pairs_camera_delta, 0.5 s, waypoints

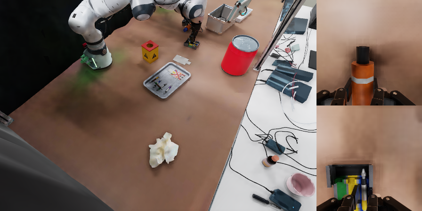R 278 -516 1369, 0 55 83, 50 -72 48, 20. L 272 -692 1485, 0 56 83, 77 53 -36, 37. Camera 868, 0 -56 -83

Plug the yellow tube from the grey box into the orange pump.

R: position x=+2 y=-1 z=-1 rotation rx=-0.4 ry=+0.1 rz=+0.1 grip=-20 | L: position x=+0 y=+1 z=+0 rotation rx=+0.2 ry=+0.1 rz=-0.2 grip=-37
